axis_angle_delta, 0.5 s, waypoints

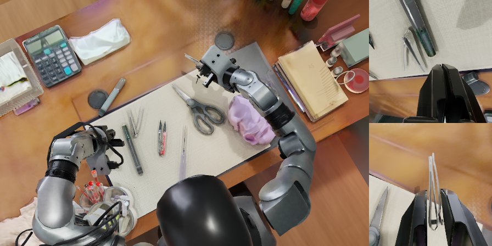R 389 -166 83, 73 37 -57, 46 -89 2, 12. L 322 132 58, 21 -31 -93, 40 89 -21, 0. Camera 107 15 944, 18 -8 -98, -42 -91 0

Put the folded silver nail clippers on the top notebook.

right position: -3.1 -18.4 0.6; rotation: 0.06 -0.05 -1.00 48.7; gripper: 0.0
left position: 0.0 0.0 0.0
